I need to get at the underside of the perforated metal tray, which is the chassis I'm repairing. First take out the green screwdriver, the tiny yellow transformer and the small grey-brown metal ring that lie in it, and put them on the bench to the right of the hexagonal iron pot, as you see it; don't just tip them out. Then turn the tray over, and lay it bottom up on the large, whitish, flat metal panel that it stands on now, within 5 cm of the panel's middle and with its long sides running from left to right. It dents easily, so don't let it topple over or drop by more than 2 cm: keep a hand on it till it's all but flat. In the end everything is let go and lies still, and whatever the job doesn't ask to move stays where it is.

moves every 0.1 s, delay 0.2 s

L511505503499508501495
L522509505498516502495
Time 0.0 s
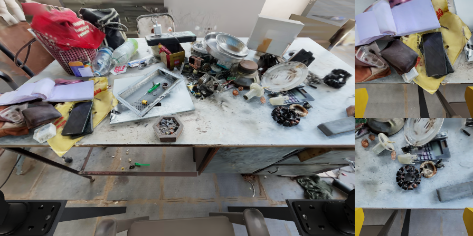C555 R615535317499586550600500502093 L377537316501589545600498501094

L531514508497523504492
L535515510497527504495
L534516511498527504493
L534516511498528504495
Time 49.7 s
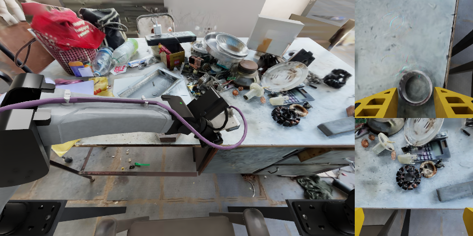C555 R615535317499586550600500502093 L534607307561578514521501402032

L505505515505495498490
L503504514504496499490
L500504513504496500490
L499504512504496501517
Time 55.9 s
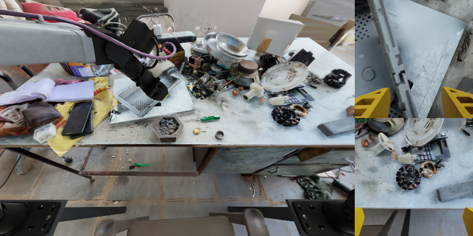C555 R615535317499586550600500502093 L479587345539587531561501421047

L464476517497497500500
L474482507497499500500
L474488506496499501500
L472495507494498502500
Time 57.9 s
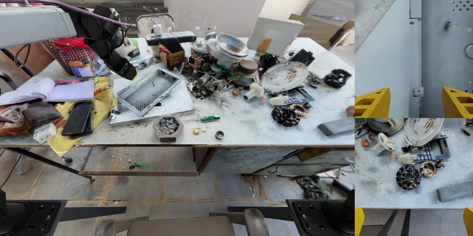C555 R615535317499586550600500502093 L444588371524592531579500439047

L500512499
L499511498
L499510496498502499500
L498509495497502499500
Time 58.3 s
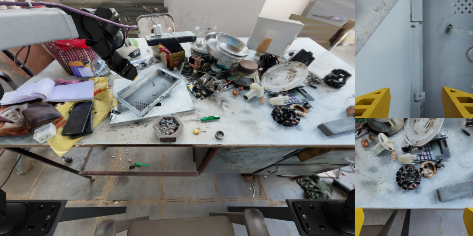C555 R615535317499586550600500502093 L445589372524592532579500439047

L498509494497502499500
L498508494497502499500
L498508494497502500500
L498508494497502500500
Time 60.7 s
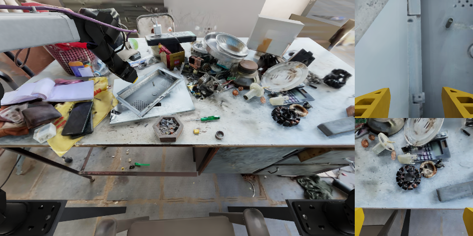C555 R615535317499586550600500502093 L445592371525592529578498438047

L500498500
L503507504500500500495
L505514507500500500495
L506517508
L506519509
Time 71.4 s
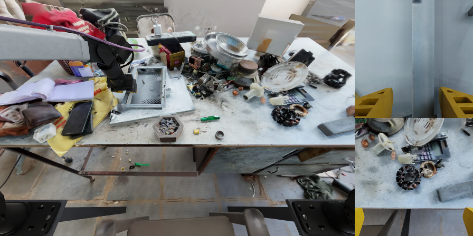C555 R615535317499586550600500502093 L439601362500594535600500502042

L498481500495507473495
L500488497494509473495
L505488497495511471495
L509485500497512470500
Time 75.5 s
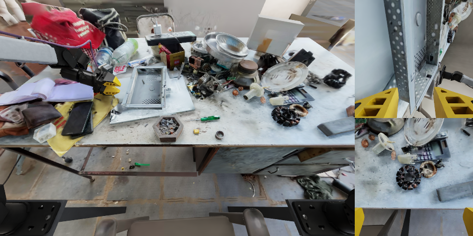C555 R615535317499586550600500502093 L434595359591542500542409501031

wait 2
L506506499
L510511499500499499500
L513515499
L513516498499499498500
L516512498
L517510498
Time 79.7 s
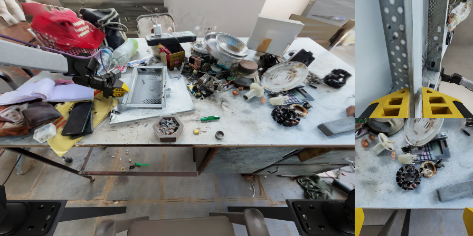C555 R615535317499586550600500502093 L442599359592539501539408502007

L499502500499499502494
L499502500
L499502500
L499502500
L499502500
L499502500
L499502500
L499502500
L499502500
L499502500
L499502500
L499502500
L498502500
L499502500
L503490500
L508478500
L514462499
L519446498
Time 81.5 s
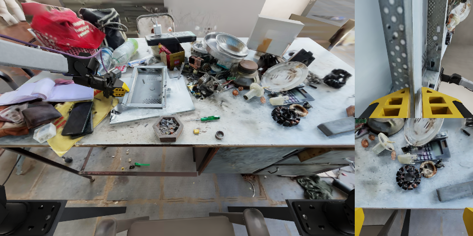C555 R615535317499586550600500502093 L443599359592538501538408502007

L519434497504500502494
L517426497508501503494
L510424497516502506500
L505424497523502508500
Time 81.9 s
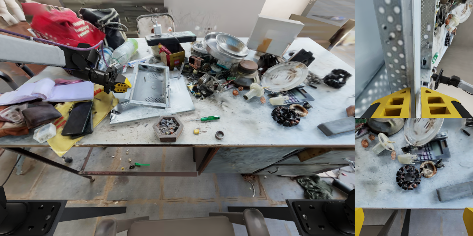C555 R615535317499586550600500502093 L448591358590543501543410504005

L500423498529503510500
L499421501533504511500
L501430504530506505500
L503424503532507503499
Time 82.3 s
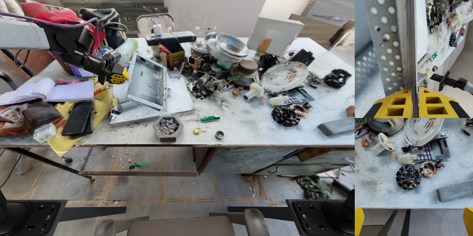C555 R615535317499586550600500502093 L449579355583555505556417499002

L505419501534509503499
L506424501531509501499
L508429503527509496499
L507432503529511499499
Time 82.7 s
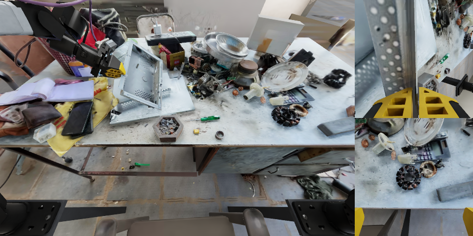C555 R615535317499586550600500502093 L448572354574566512567427488002

L506434502531512503499
L507431502535514507499
L508427501538515508499
L507430502533514504499
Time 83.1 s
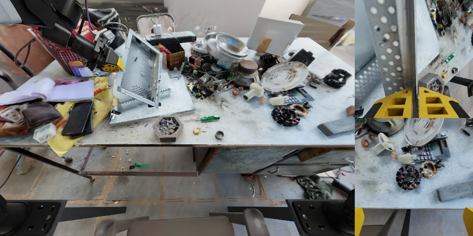C555 R615535317499586550600500502093 L448567354569571516572435477002

L506431503533513504499
L505433504534513506499
L505435504535515509499
L506433503536517510499
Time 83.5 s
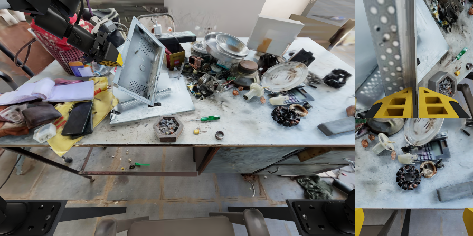C555 R615535317499586550600500502093 L449562353561577521577450461002

L506432505537519511499
L505435506536519511499
L504439506536518512499
L504441506535518512499
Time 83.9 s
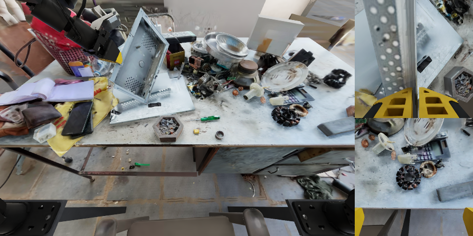C555 R615535317499586550600500502093 L449559353550582527578471445002

L504444507534518512499
L504446508534519512499
L504449509534519512499
L504451509534519512499
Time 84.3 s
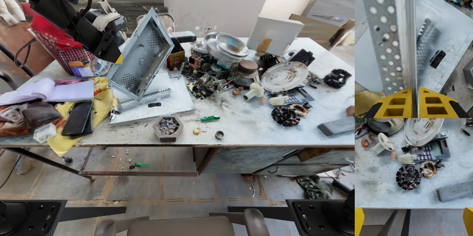C555 R615535317499586550600500502093 L450558352538586533572495431002

L505457510533518512499
L507461514533518512499
L508464518533517512499
L508466520533517512499
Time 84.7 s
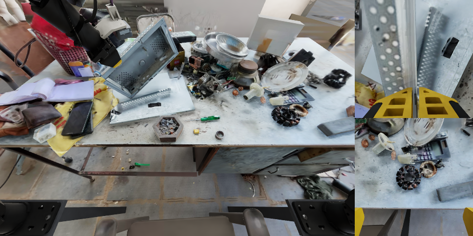C555 R615535317499586550600500502093 L449559350527588539558518420002

L506470521533516513499
L505473522532515513499
L506476522530514514499
L507479522528513515499
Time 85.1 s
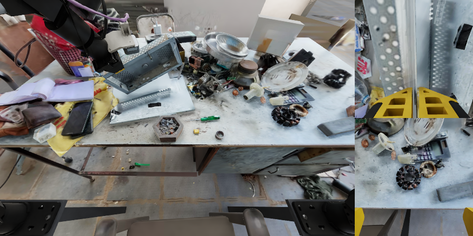C555 R615535317499586550600500502093 L450563350518585549538540416002

L507482522527512515499
L507484522526512515499
L507486522525511515499
L508487522524511514499
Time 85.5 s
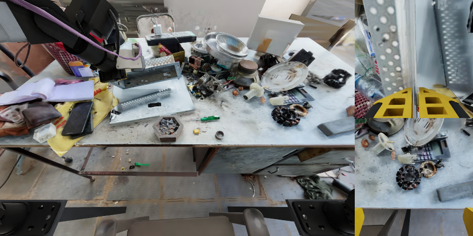C555 R615535317499586550600500502093 L450570350507581558514557419002

L509489522521508507499
L511489523518505500499
L508493520514503498499
L506490517512502499499
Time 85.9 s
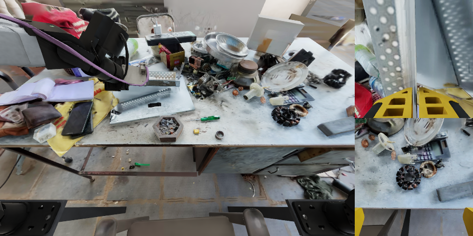C555 R615535317499586550600500502093 L450576351501575567497567426002

L506493515510502499499
L506495514509502499499
L505497513508502499499
L505499512507502499499
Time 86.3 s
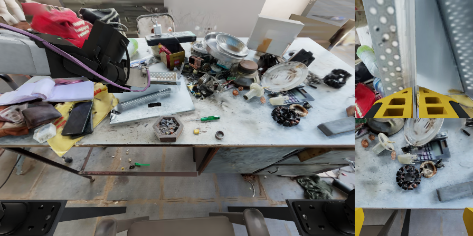C555 R615535317499586550600500502093 L450578353502571571497571429002

L505501511505502499499
L505502510505502499499
L505504509504502500499
L505505508503503500499
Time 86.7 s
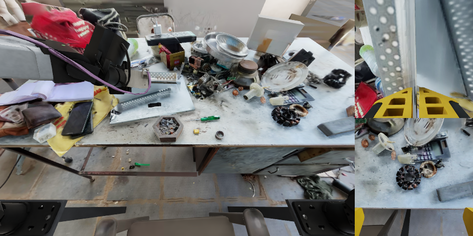C555 R615535317499586550600500502093 L450579354502568573498573432002

L505503507502503500499
L505502506502503500499
L504502506501503500499
L504502506501503500499
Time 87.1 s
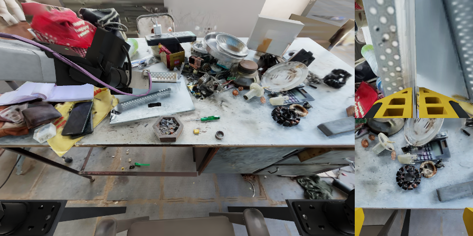C555 R615535317499586550600500502093 L451580355501567574498574433002

L504502505501503500499
L504502505501503500499
L504502506501503500499
L504502506501503500499
L504502506501503500499
L505502505501503500499
L504502505501503500499
L504502505501503500499
L504501504
L503501504
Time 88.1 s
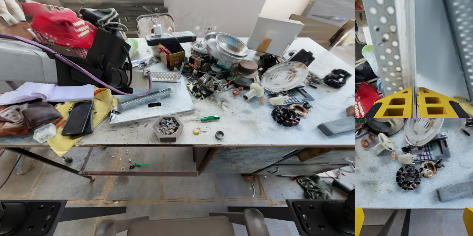C555 R615535317499586550600500502093 L451580355501566575498575434002

L503501503
L503501503
L503501503
L503501503
L503501503
L503501503
L503501502
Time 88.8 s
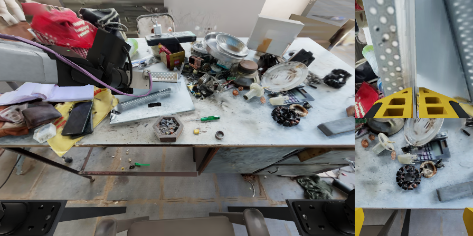C555 R615535317499586550600500502093 L451580355502566575498575434002

L503500501
hold
hold
hold
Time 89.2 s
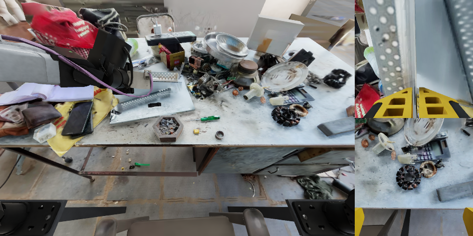C555 R615535317499586550600500502093 L452580356502565576497576435002

hold
L500508495499501500508
L500516490
L499526486
L498532483
L499535482499499500508
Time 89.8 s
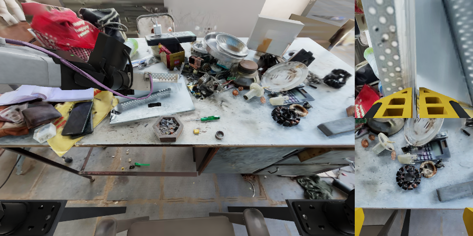C555 R615535317499586550600500502093 L452583356503565576496576435003

L499537483
L499530487498499500508
L499529490497499500500
L499526491498499500508
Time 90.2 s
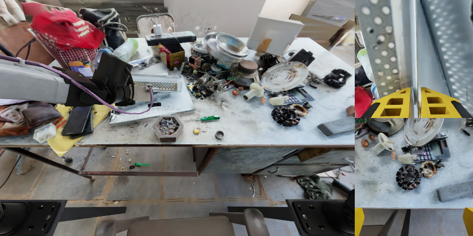C555 R615535317499586550600500502093 L451591352504564577496577436005

L499523492
L499522493
L499518494498498500508
L499516494
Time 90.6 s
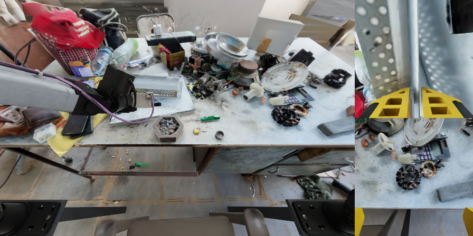C555 R615535317499586550600500502093 L451598350504565576496576435007

L499514494
L500512495
L500512495
L500513495
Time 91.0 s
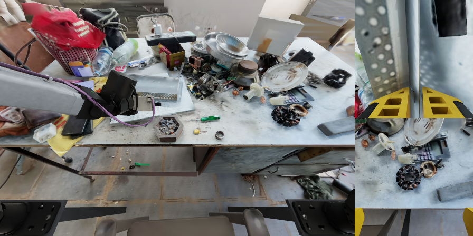C555 R615535317499586550600500502093 L451602350504565575496576435008

L500512495
L500509495
L500506495499499500508
L500505495
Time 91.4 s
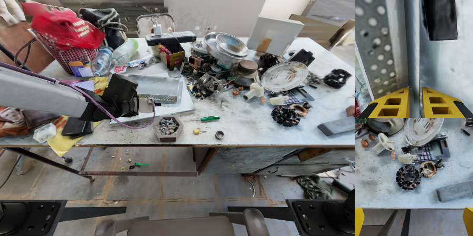C555 R615535317499586550600500502093 L451605350504566575496576435008

L500504495
L500504495
L499503495
L499503495
L499503495
L499503495
L500503495
L499503495
L500503495
L500503495
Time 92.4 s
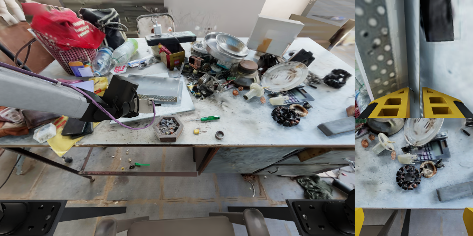C555 R615535317499586550600500502093 L451605350504565576496576435008

L500503492499499500514
L499502488499499500506
L498503483498499500505
L498504477496500501500
L497496475496500501500
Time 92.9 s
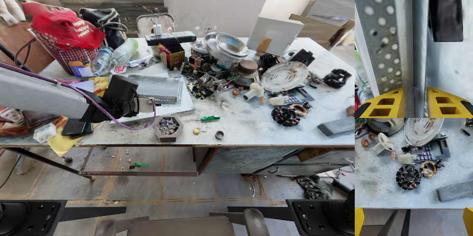C555 R615535317499586550600500502093 L451604350503563577497577437016

L495490475496499501500
L494480479498498501506
L494470484501498500506
L494461489504497498509
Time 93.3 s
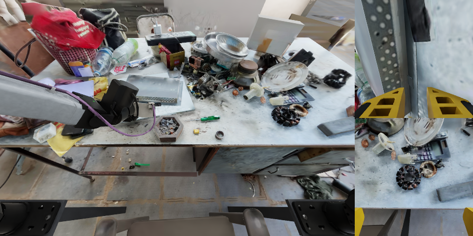C555 R615535317499586550600500502093 L452604344505565576494576435019

L495454494507496497506
L495457498508495497500
L494465500506495498500
L493472501505495499500
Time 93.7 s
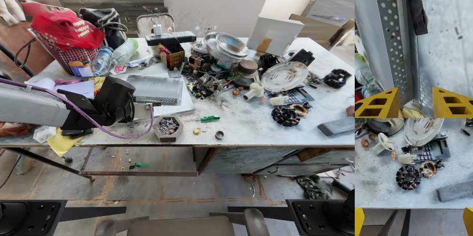C555 R615535317499586550600500502093 L452598340506565576492576436029

L493473502504495498500
L495473503505495498500
L496473504505495497500
L497473505506495496500
